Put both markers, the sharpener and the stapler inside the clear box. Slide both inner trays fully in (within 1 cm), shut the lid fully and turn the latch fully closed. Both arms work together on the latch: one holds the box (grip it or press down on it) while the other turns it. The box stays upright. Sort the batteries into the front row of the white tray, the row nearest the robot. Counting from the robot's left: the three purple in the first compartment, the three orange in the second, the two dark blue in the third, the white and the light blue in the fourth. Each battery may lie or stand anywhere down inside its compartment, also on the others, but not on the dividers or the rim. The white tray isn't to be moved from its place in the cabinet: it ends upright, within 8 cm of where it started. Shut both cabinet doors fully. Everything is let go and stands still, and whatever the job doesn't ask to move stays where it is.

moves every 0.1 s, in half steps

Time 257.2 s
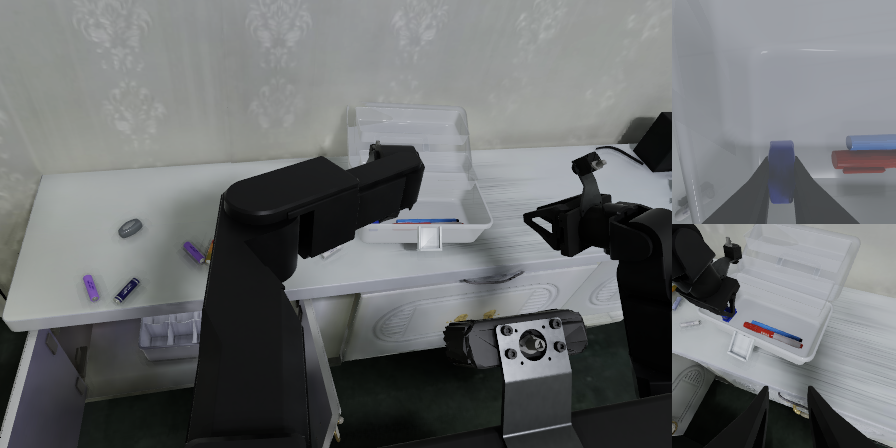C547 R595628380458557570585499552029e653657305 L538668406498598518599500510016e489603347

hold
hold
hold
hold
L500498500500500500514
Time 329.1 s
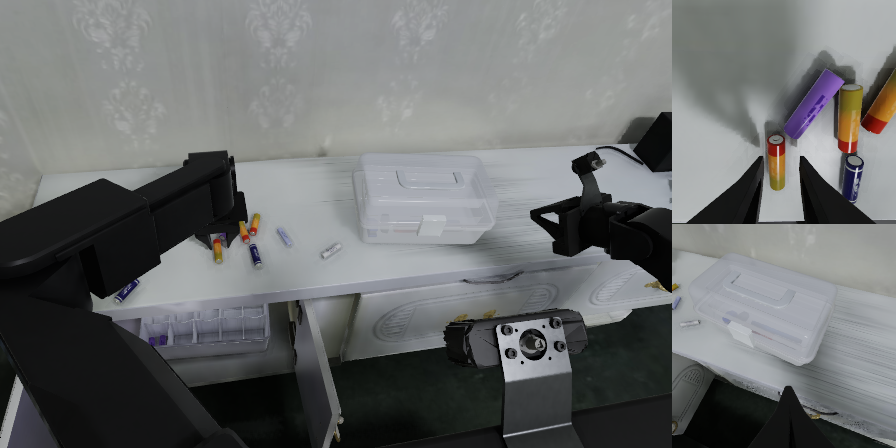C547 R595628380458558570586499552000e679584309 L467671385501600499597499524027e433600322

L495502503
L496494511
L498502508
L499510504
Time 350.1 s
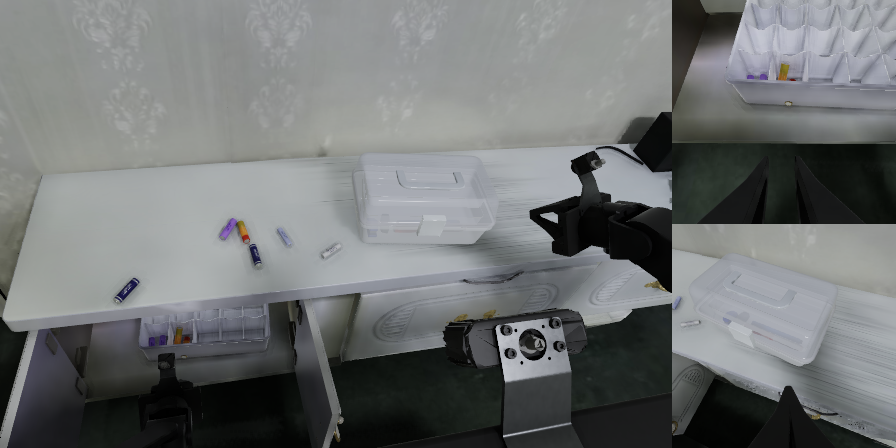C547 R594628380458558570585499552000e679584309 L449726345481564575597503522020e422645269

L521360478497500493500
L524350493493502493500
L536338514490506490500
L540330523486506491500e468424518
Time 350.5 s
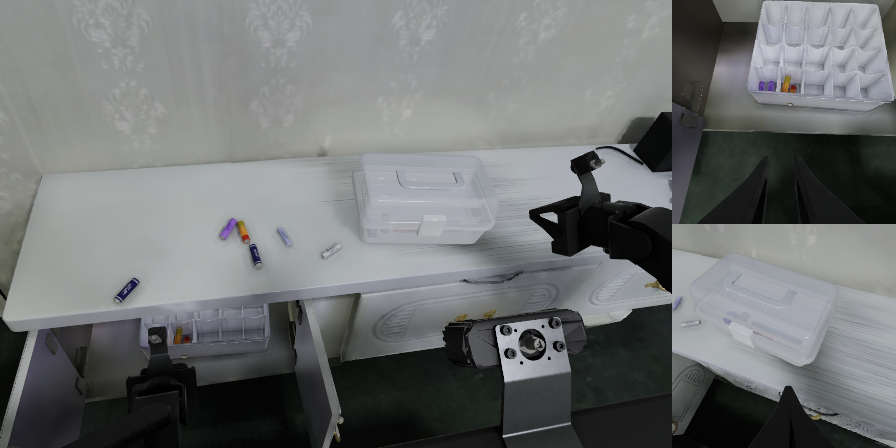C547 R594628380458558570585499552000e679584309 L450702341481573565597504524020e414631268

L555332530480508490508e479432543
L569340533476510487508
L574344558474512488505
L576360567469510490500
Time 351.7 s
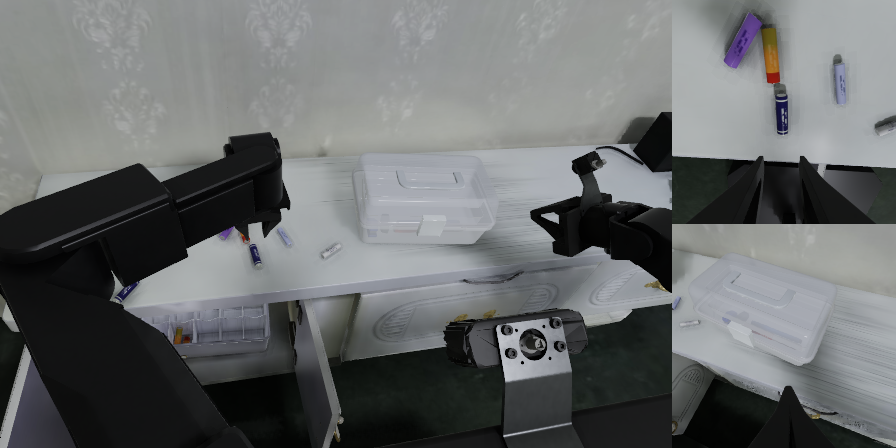C547 R595628380458558570586499552000e679584309 L484655382501600502595499532027e437598326

L495508544497492505500
L496526522498494502500
L491522504
L495516497e502496502
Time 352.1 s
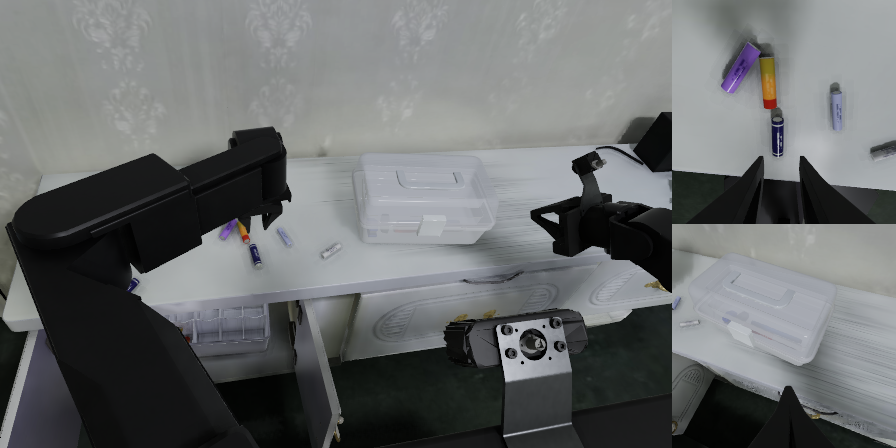C547 R595628380458558570586499552000e679584309 L484659386500600500594500535027e442597329

Le502486502
L496494501
L497486505
L497486505
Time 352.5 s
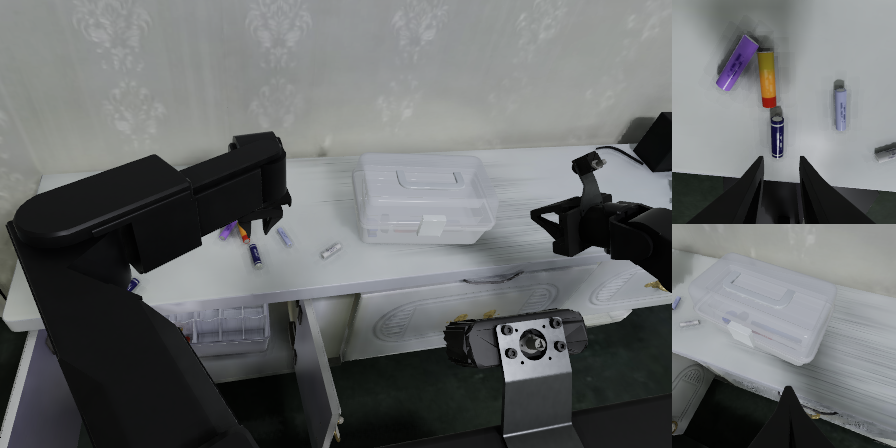C547 R595628380458558570586499552000e679584309 L484660386500600499594500535027e442596330

L497490504
L500494502
hold
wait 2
L498524498
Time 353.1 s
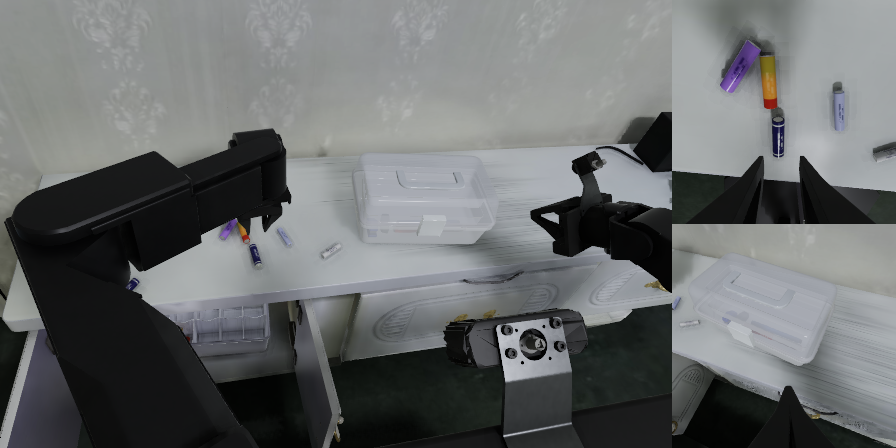C547 R595628380458558570586499552000e679584309 L484659387499600501594501534027e442596330

L498552498
L498562491
L501566486494500499500e504526501
L502538492e504506503
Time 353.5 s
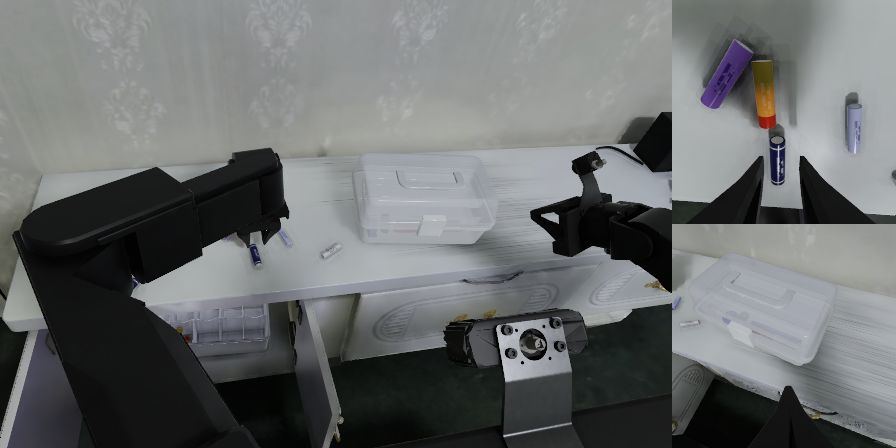C547 R595628380458558570586499552000e679584309 L483668386500600500594500534027e442600330

L497520495
L498512502
L500518500
L502526498
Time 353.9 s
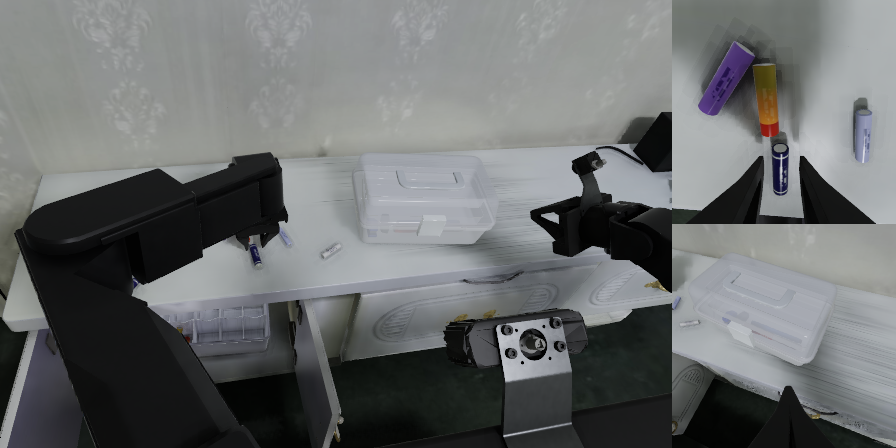C547 R595628380458558570586499552000e679584309 L483670387499600501594501534027e442600330

L503532495
L504528491
L502518492e502504500
L501508496e502498500
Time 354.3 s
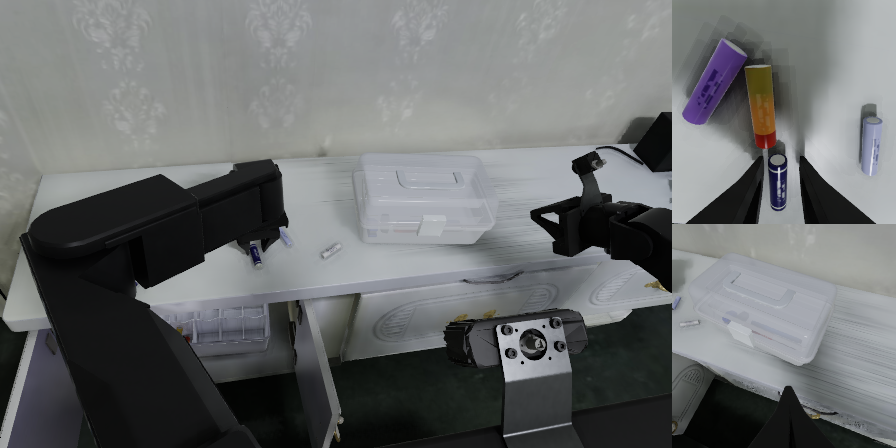C547 R595628380458558570586499552000e679584309 L483673386499600501594500534027e443602330

L499506496
L498506498
L498504498
L498504498
L498504498
L498504498
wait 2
L498502498498500500473
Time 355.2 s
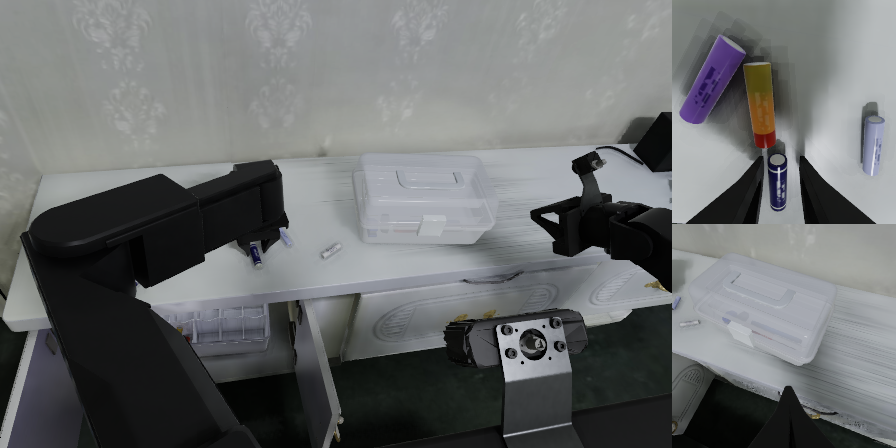C547 R595628380458558570586499552000e679584309 L483673386499600501594501534020e443602330

L498502498498500500473
L498502500500498500486
L500496498500500498495
L502496498500500498489
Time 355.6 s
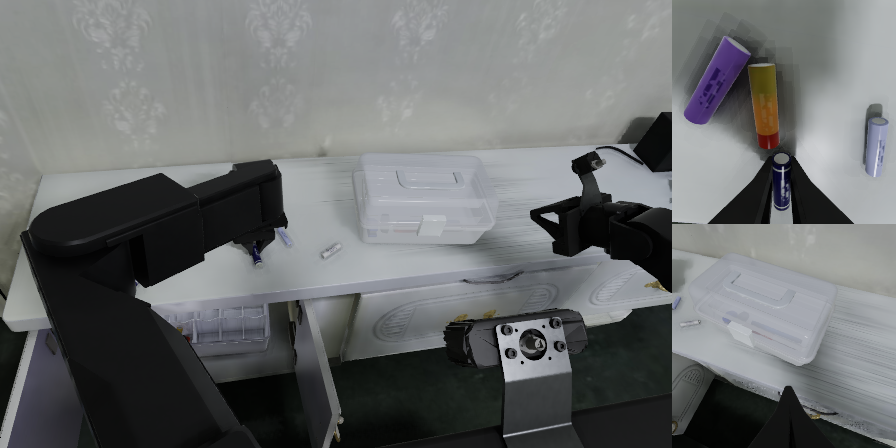C547 R594628380458558570586499552000e679584309 L483673386499600500594501534012e443601330

L502496498500500498488
L502496498500500498488
L502470498
L503444496
L497434483512506500490
L492434468522512502490
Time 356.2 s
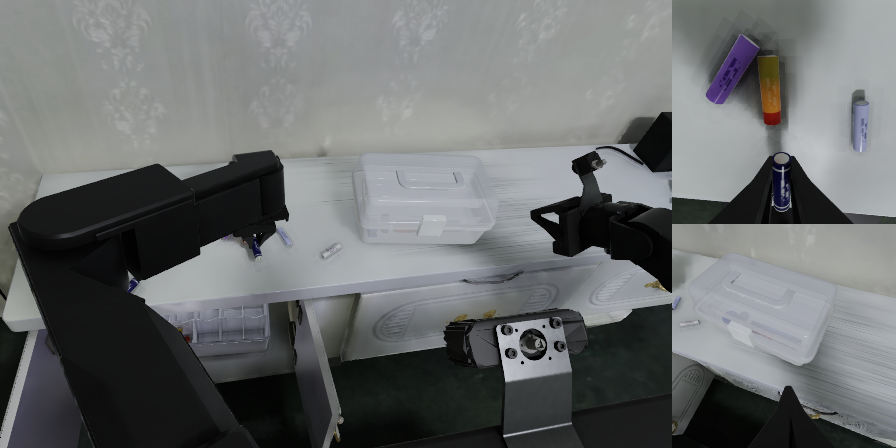C547 R595628380458558570586499552000e679584309 L482667384498600503594501534012e440598328

L485464436526516503490
L486480426532522504490
L492490400536528503490
L488504377538528504490
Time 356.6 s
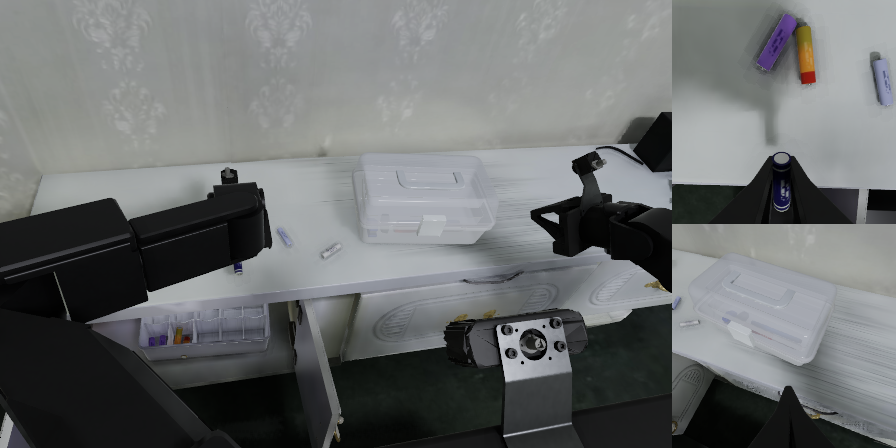C547 R595628380458558570586499552000e679584309 L476663372492595530597501523012e427600315

L489510375536528503490
L491510386536526503490
L491534406538516504490
L485560413538508504490
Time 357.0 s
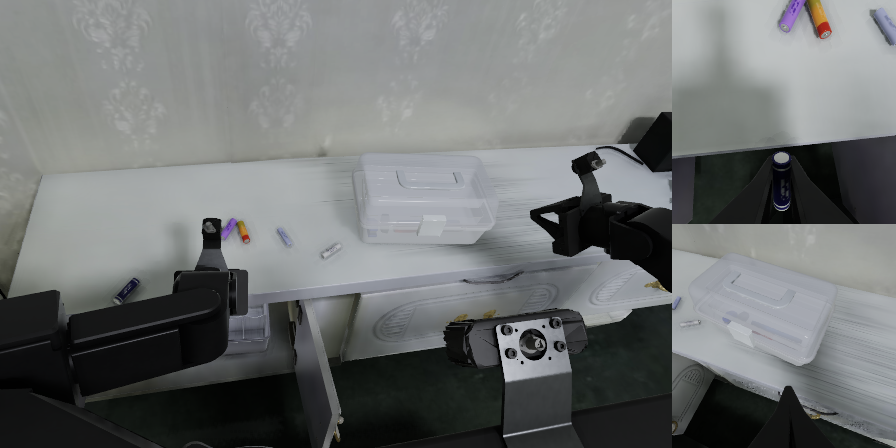C547 R594628380458558570586499552000e679584309 L470667356492580560599502511012e416610295

L483596431534498503490
L479610451536490503490
L479626473536486503490e522632411
L472644488536486505490e536630412
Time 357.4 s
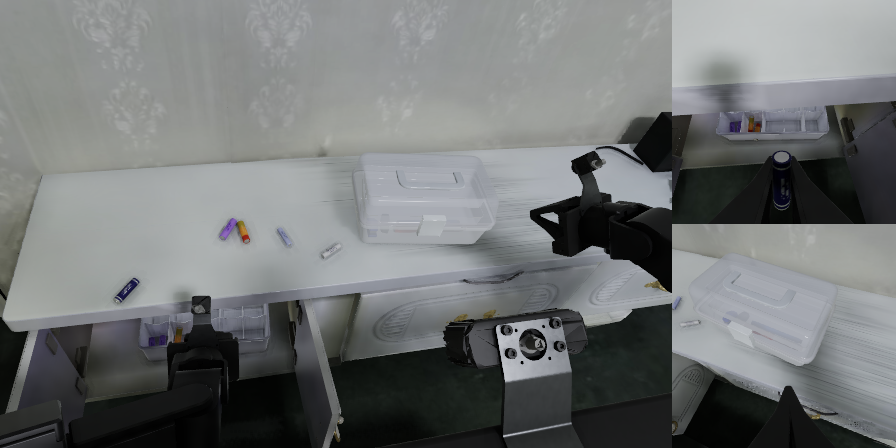C547 R594628380458558570586499552000e679584309 L468688349488557582599500514012e417632279

L475650503530488504490
L469644514525488507490
L464620546523490509490
L462608564517494508490
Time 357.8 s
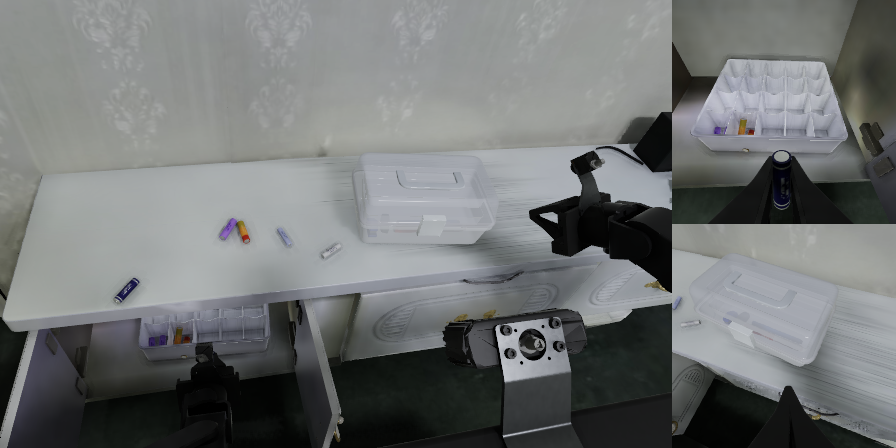C547 R594628380458558570585499552000e679584309 L467713354486539591599498516012e427650273

L457574589509496508490
L447546609502496509490e536522552
L450502631505498505490e528504563
L451490629502496502490
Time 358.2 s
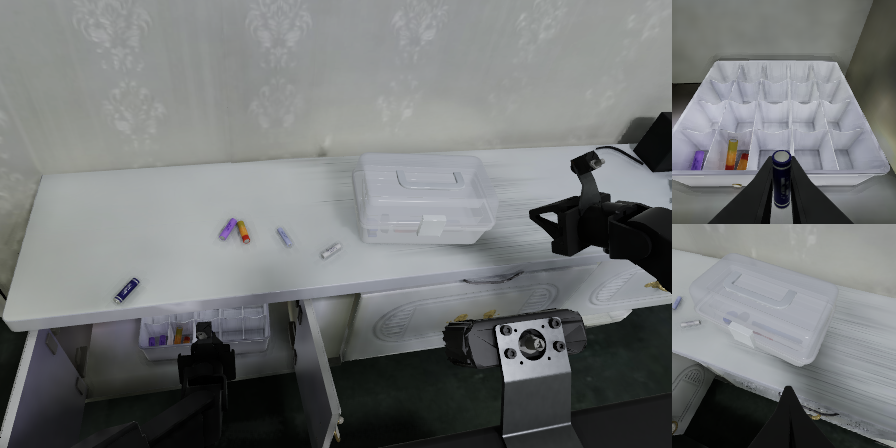C547 R594628380458558570585499552000e679584309 L461723372487539591599500515012e434655282

L460492602498498502490
L465492583495498503490
L478508548486498499490
L488514526480498498490
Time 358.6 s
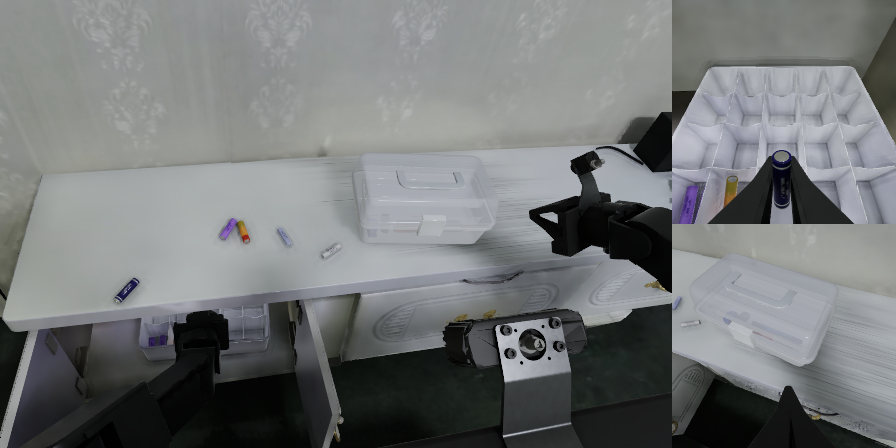C547 R594628380458558570585499552000e679584309 L456725385486547587599501515012e436653292

L493520515472500496490
L495522513467500493490
L494518517469498494490e508488528
L494516517468498495490e512490531
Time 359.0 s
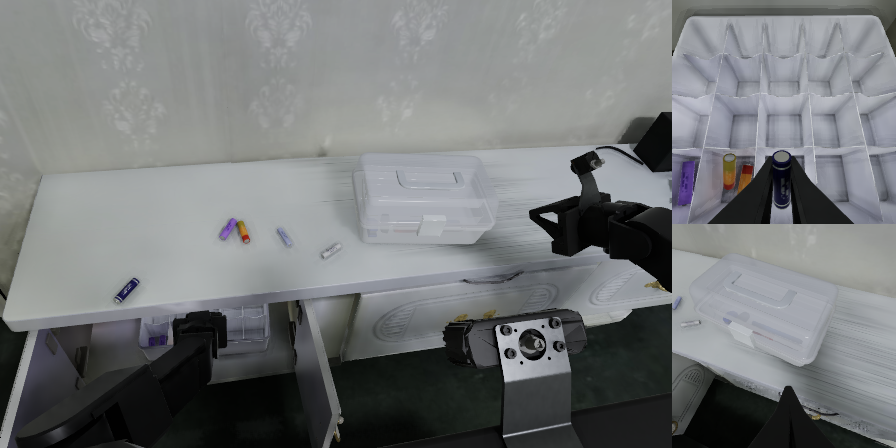C547 R594628380458558570585499552000e679584309 L456733384489569571599501515012e437651297

L499522514476498497490
L498518518486498497490
L500522510492498498490
L499520504496498499490
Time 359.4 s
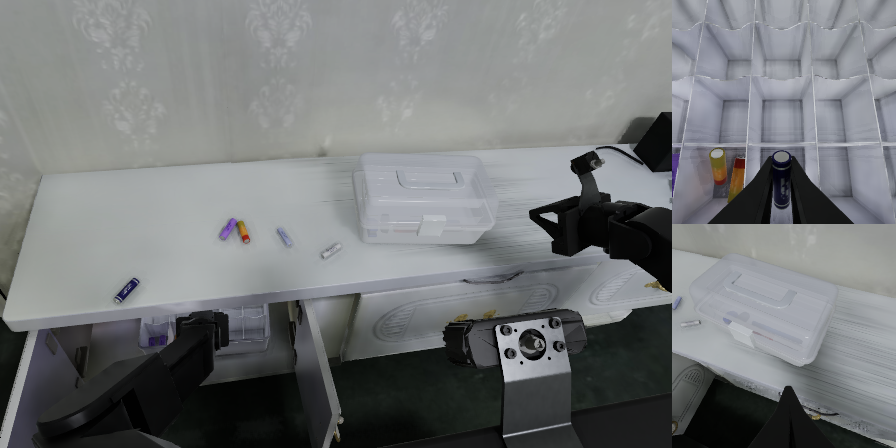C547 R594628380458558570585499552000e679584309 L456739385490576564599501515012e441651301

L501514504
L504512503
L504506503
L504500503
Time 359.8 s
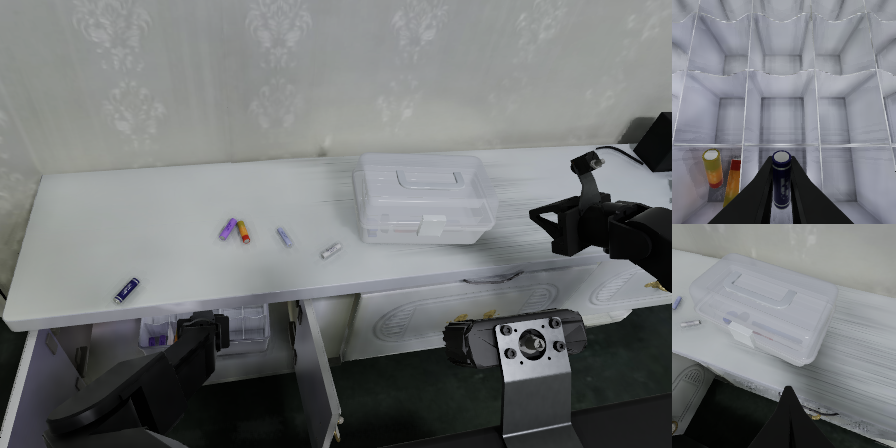C547 R594628380458558570585499552000e679584309 L456741385489577563599501515012e443652302

L501496504
L501496504
L502496502
L504496503
L504496503
L504496503
L504496503
L504498503
L504496503
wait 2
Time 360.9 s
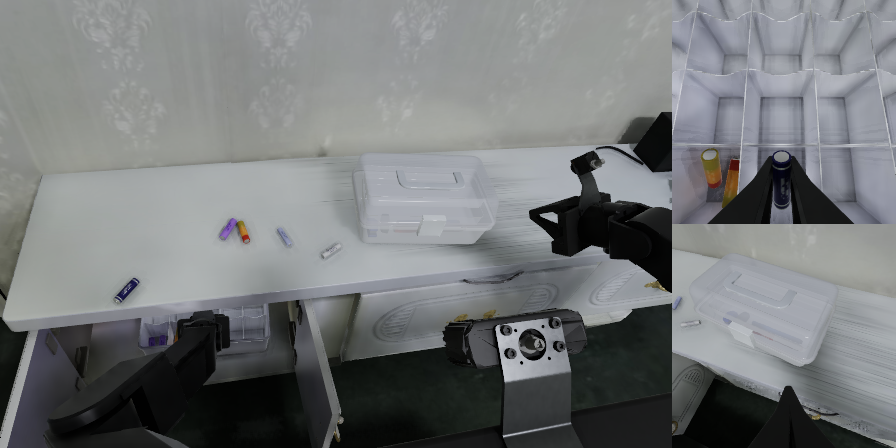C547 R594628380458558570585499552000e679584309 L456741385489577563599501515012e443652302

hold
L498498500500500500514
L498498500500500500507
L498498500500500500506
hold
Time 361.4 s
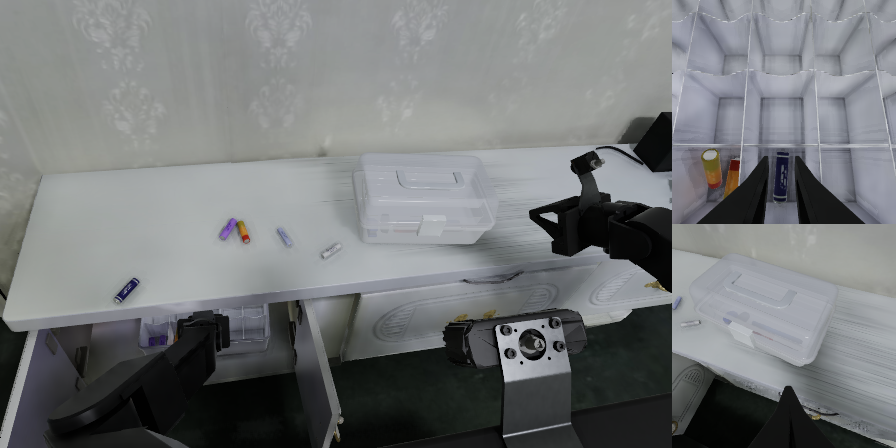C547 R594628380458558570585499552000e679584309 L456741385489577563599501516020e443652302

hold
hold
hold
L500474502506500501500
L499450506512500502500
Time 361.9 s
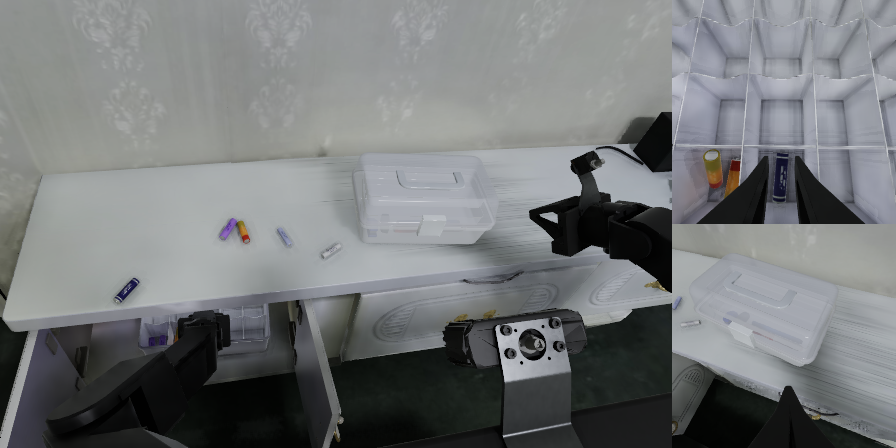C547 R594628380458558570585499552000e679584309 L457739386489575565599501516020e442652301

L506438493516502501500
L507446475516502503500
L520474441510502500500
L531498419506502499500
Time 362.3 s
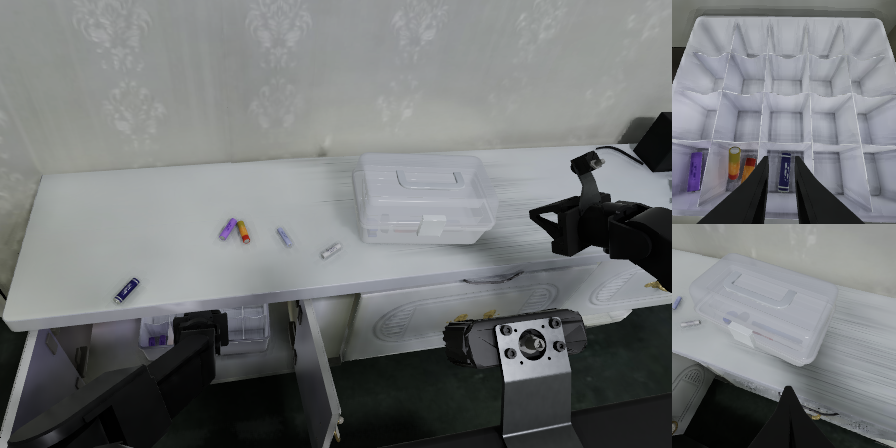C547 R594628380458558570585499552000e679584309 L456730381486568572598501518020e435651293

L534506395508502500500
L534502383512500500500
L534492376508500500500e479522396
L537480381507502497500e480514398
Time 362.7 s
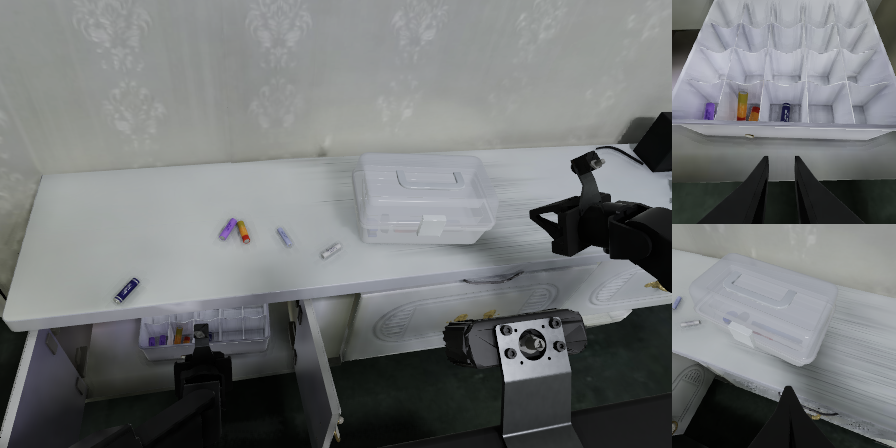C547 R594628380458558570585499552000e679584309 L461730359483562576598502520020e431654277

L534442405503504495500
L525412428498508498500
L517376465496512497500
L522368480493514494500
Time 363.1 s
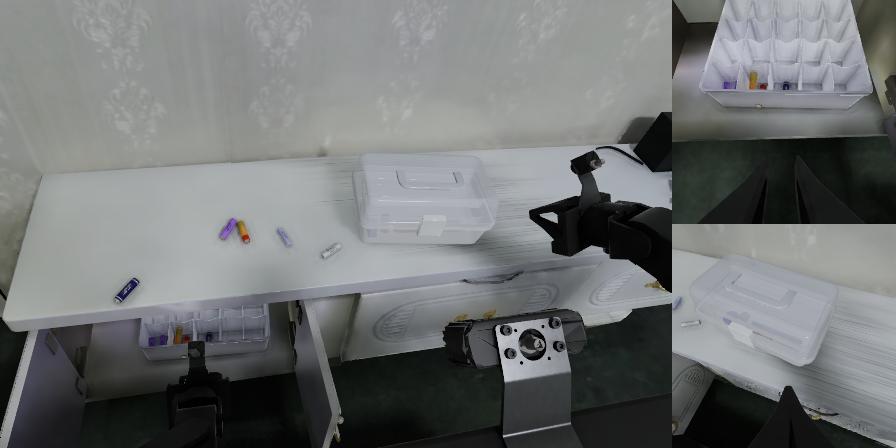C547 R594628380458558570585499552000e679584309 L463715345486567573598502517020e423646267

L515348499491518494500
L505338507487520495500e443400507
L483338511478520499500e444386503
L475344513472520498500
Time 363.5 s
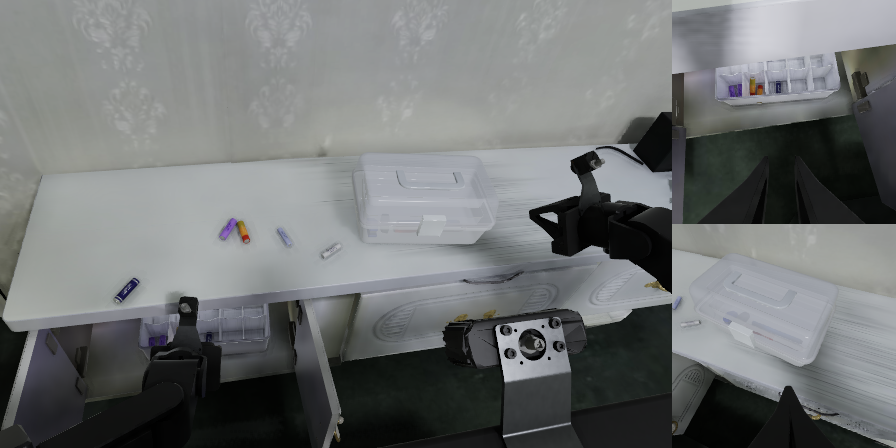C547 R594628380458558570585499552000e679584309 L462689343497581558600501504020e413627269

L457344530471520500508
L441352537469522504508
L429382549465524509505
L412404561467520514500
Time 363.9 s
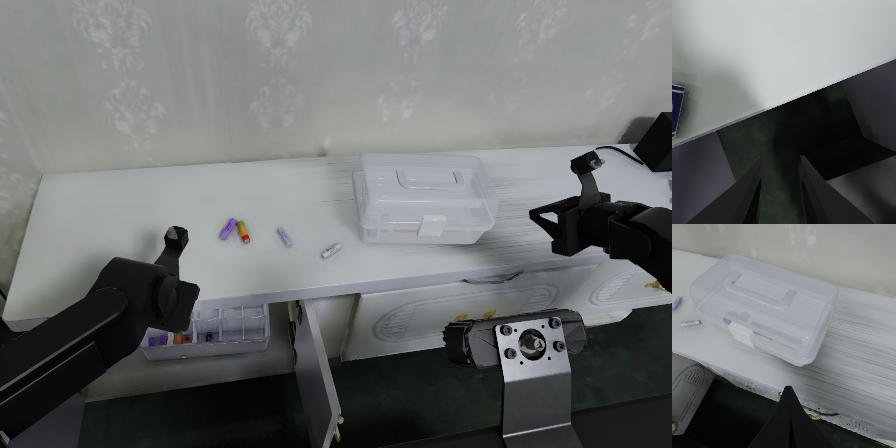C547 R594628380458558570585499552000e679584309 L454664347505595531598501482027e407608271

L404434568467516512500
L411448574469518510500
L429466567474514509500
L439472557478510508500
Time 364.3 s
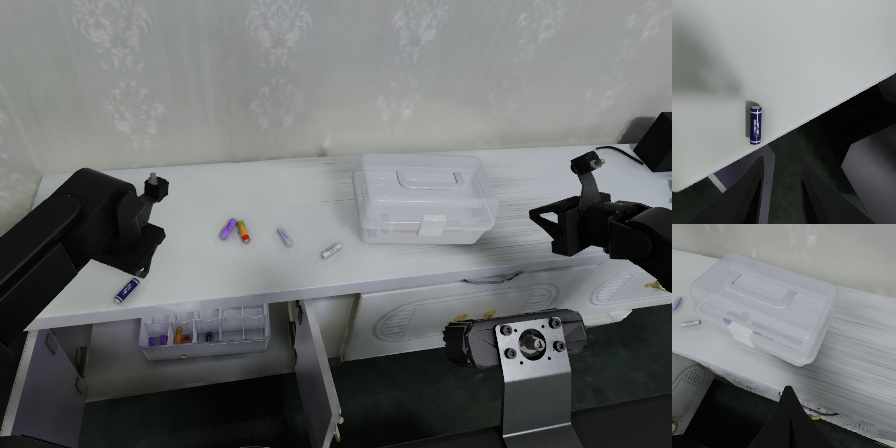C547 R594628380458558570585499552000e679584309 L441654358502600510594502465027e409602280

L453492537481508504500e512460550
L456502534487506505500
L470524518491502506500
L483540511493498503500e507484524
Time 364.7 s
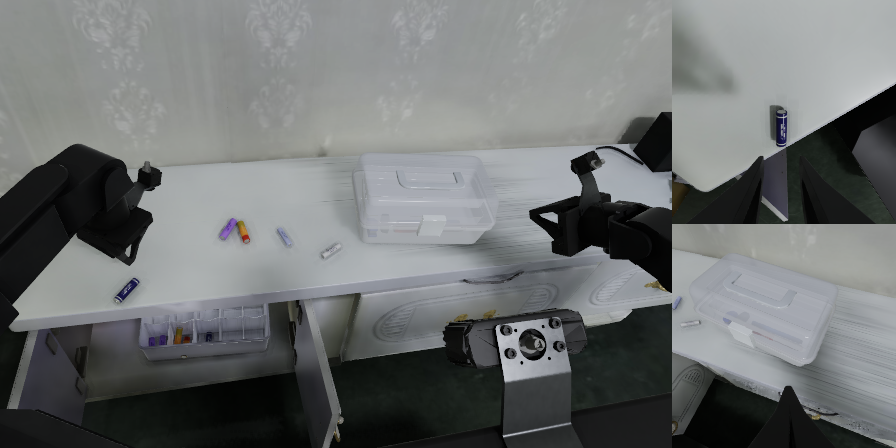C547 R594628380458558570585499552000e679584309 L435655363500600502592500460027e410598287

L493530503e505482515
L490508500
L494494507
L495496505
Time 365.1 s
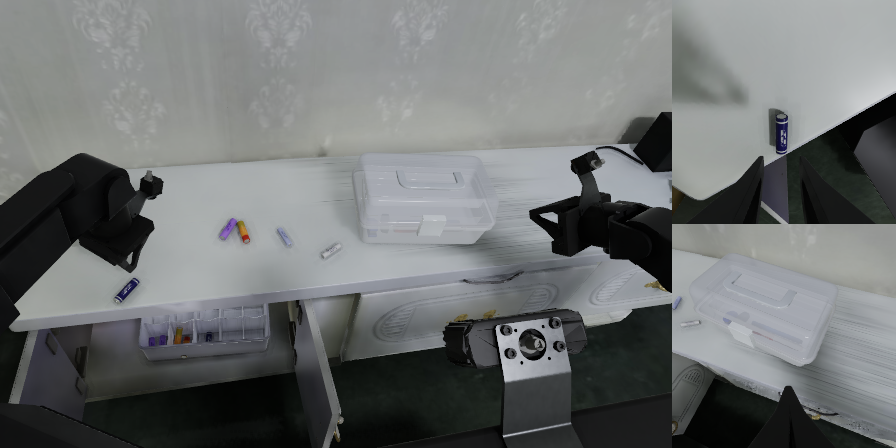C547 R594628380458558570585499552000e679584309 L435658362500600500592500460027e411596289

L495496505
L495496503
L497498504
hold
hold
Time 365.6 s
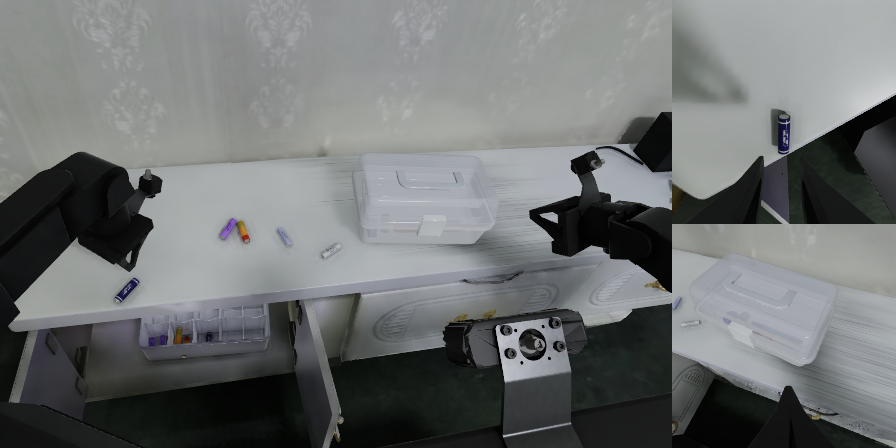C547 R594628380458558570585499552000e679584309 L434658363500600500592500460027e411596289

hold
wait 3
L502524500
L504552501
L507562495
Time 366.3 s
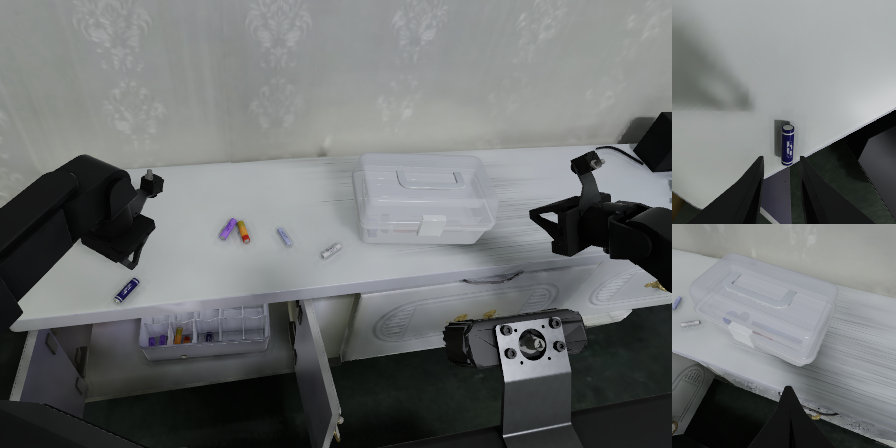C547 R594628380458558570585499552000e679584309 L435662365499600503592502460027e411597290

L507566487494502501500e505504515
L502542488e504490511
L498518491
L499506504
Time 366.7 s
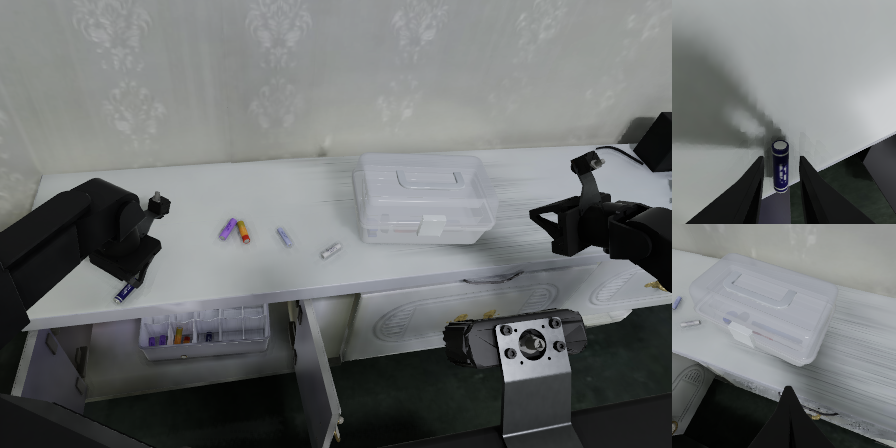C547 R594628380458558570585499552000e679584309 L435669363499600500591501459027e412597292

L500516502
L500524498
L501528494e504492511
L500526490e502492509
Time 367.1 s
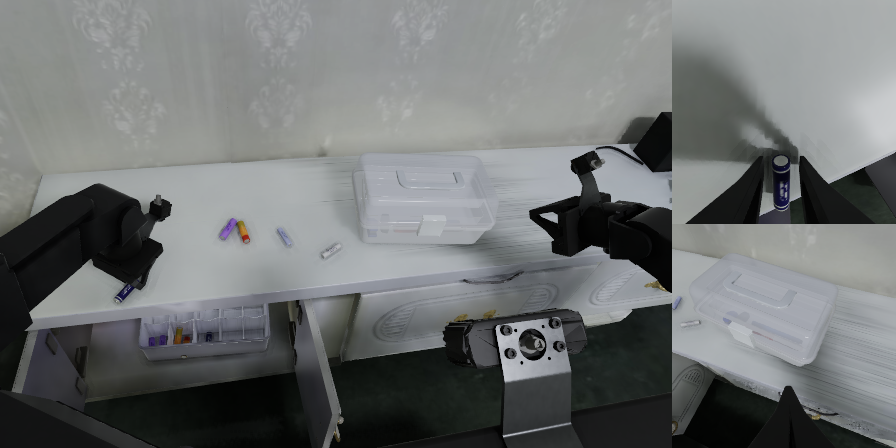C547 R594628380458558570585499552000e679584309 L435673364499600501591501459027e413597293

L498510491
L498502498
hold
hold
L500502498500498498473
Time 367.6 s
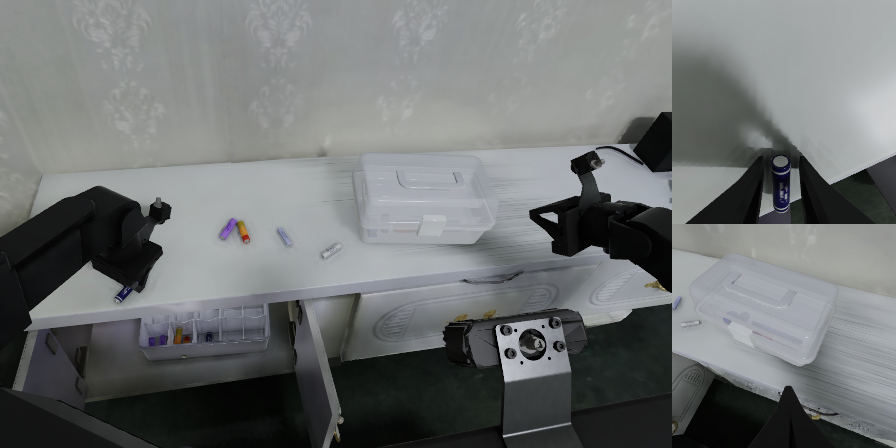C547 R594628380458558570585499552000e679584309 L435673363499600500591501459020e413596294

L500502498500498500473
L500502498498500500487
L501502496498500500489
L500502498500500500489
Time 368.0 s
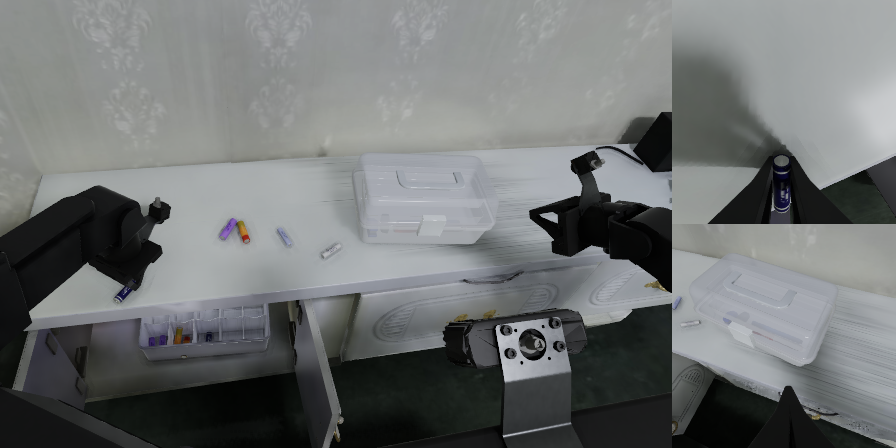C547 R594628380458558570585499552000e679584309 L435673363499600500591501460012e413596293

L502502498500500498489
L502474498
L502446498
L511436494513496499490
L524436491523490497490
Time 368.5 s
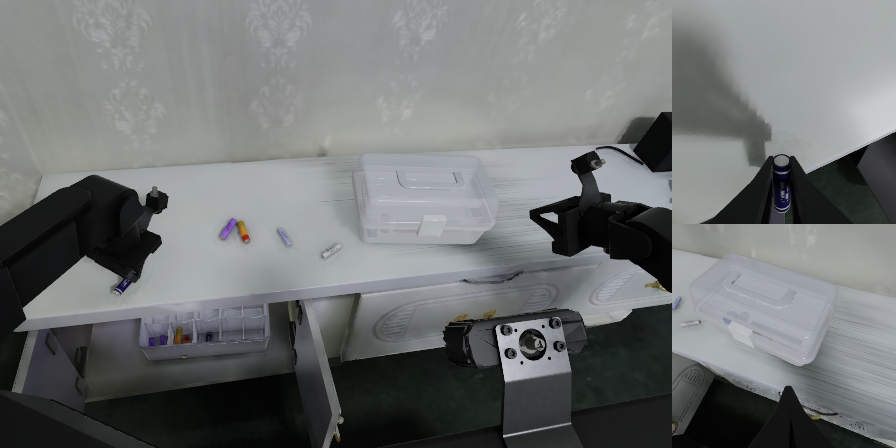C547 R594628380458558570586499552000e679584309 L436667363500600503593501464012e412594291

L539466467526490493490
L553484462532490492490e479490441
L564494448537486491490e479500432
L573504431537484489490
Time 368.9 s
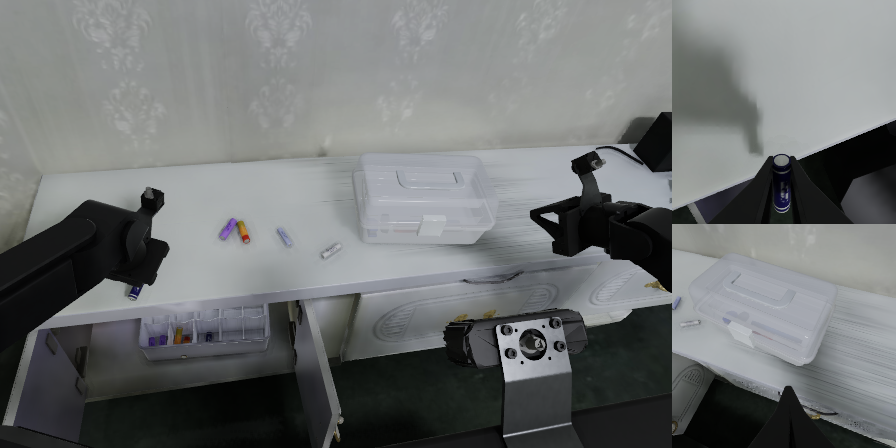C547 R594628380458558570586499552000e679584309 L443663359502595530598504481012e408593280

L580514431537486487490
L578514436537488489490
L572534447537488491490
L568550455538490494490
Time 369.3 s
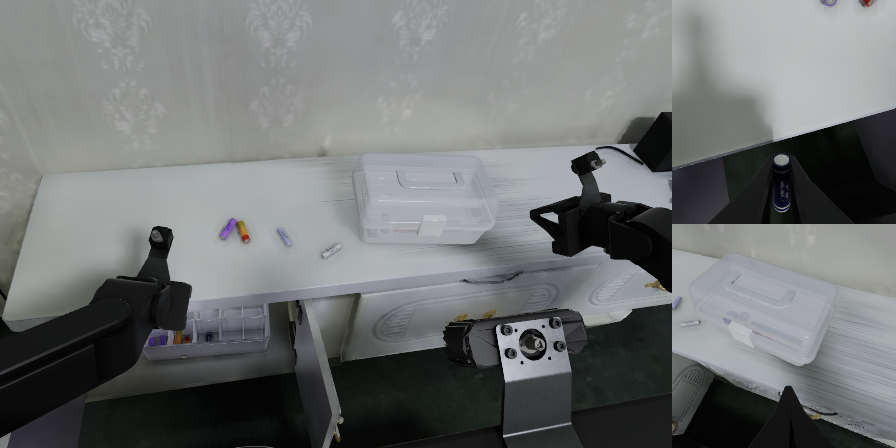C547 R594628380458558570586499552000e679584309 L453667351499581559600503497012e407601274

L561584461536488495490
L563606470536490495490
L557634479535490497490
L537646491537484499490e553664492
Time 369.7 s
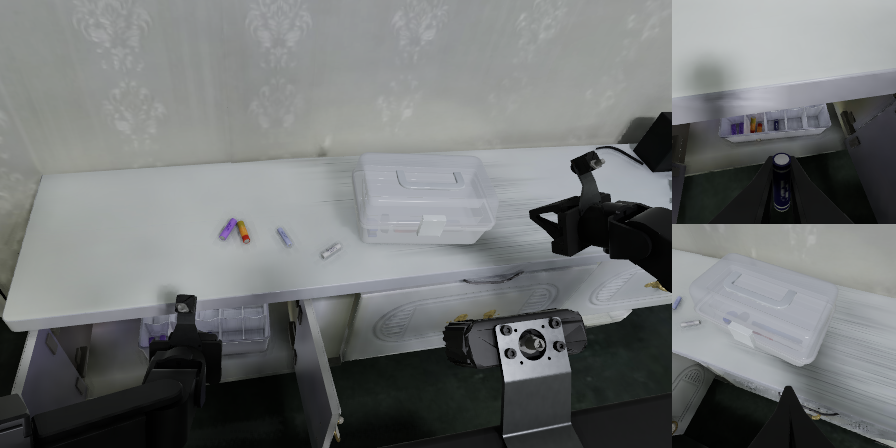C547 R594628380458558570585499552000e679584309 L464687348494558582600501506012e413622277

L503650507532482503490e560652476
L488652510526482503490
L466630538523482509490
L463616560519484508490
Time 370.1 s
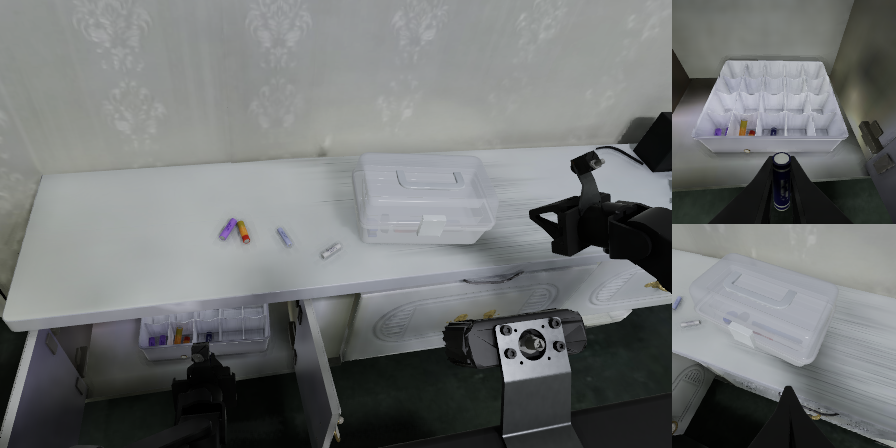C547 R594628380458558570585499552000e679584309 L465712354487539591599498515012e424646276

L459580588511490508490
L452556602501494506490
L449516620501498506490e527504559
L447492628501500506490e524494562
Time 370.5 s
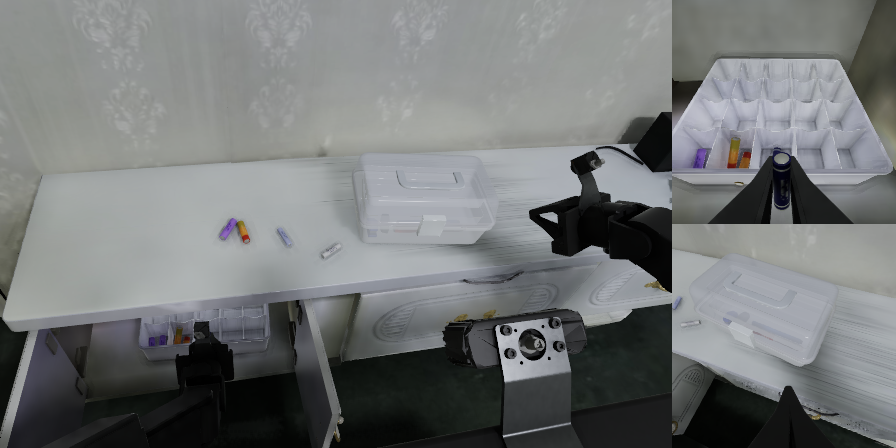C547 R594628380458558570585499552000e679584309 L460723372486539591599499515012e433653285

L460494602500498502490
L465498581497498504490
L475506550487498501490
L479512530480498500490
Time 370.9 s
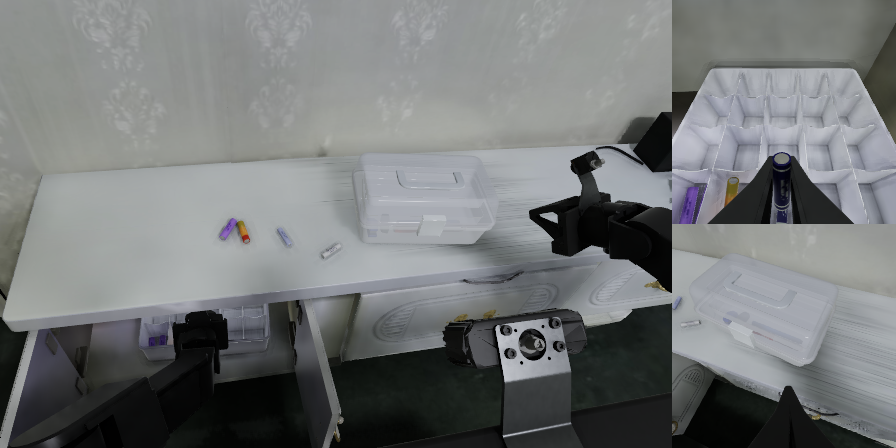C547 R594628380458558570585499552000e679584309 L456725385486546588599500516012e436651294

L489522514472500496490
L494528509466500495490
L496526511466502497490
L495522513466500497490
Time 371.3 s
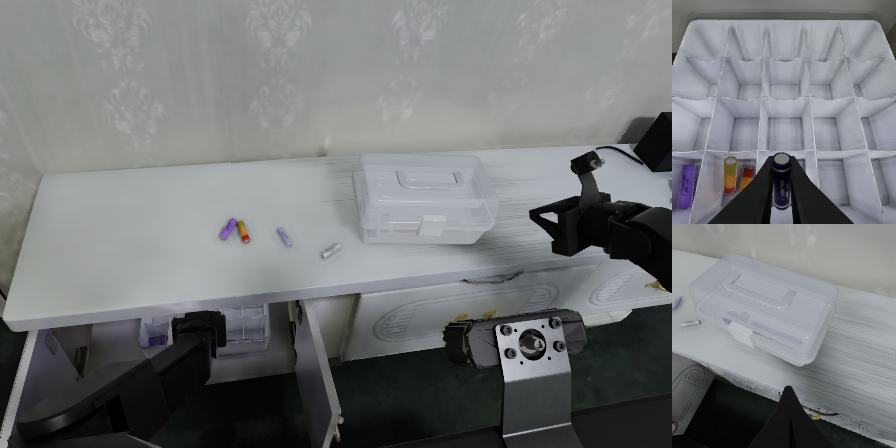C547 R594628380458558570585499552000e679584309 L455733385488568572599500515012e437648300

L495524513474500497490
L498526512484500499490
L498530502490498500490e522512511
L498524502496500501490e520516504
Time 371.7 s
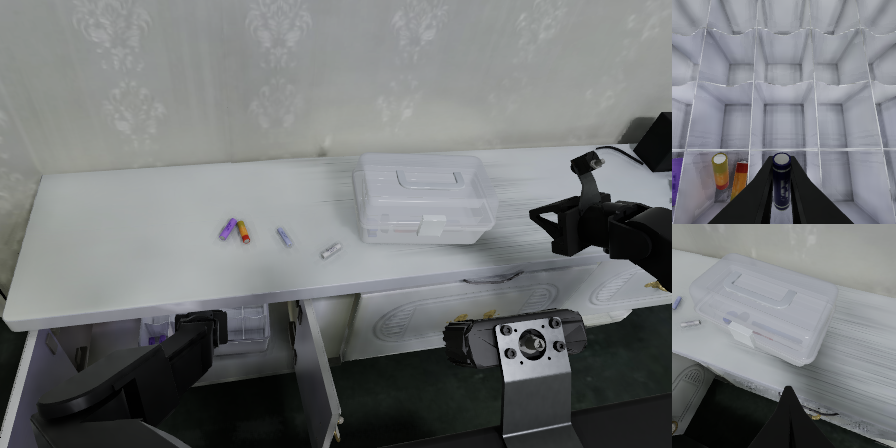C547 R594628380458558570585499552000e679584309 L456738387490576565599500515012e441648304

L498518500
L500526488
L502520488
L502510492
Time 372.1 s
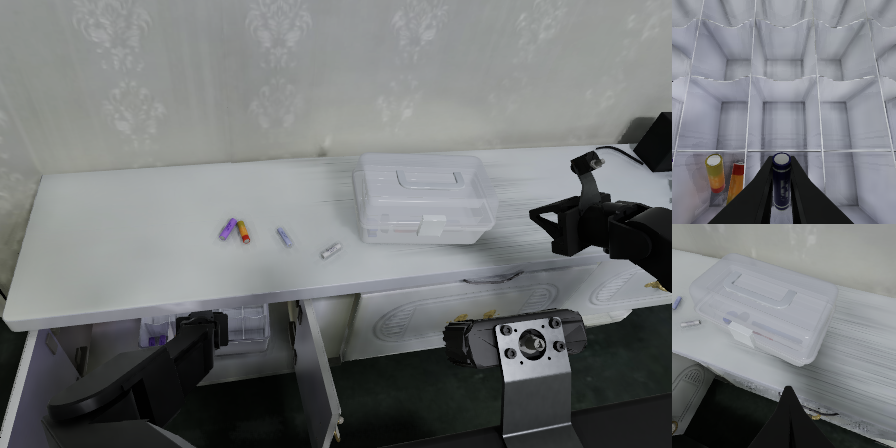C547 R594628380458558570585499552000e679584309 L456741386490576564599501515012e443650305

L501502496
L499502496
L501502496
L499502496
L501502496
hold
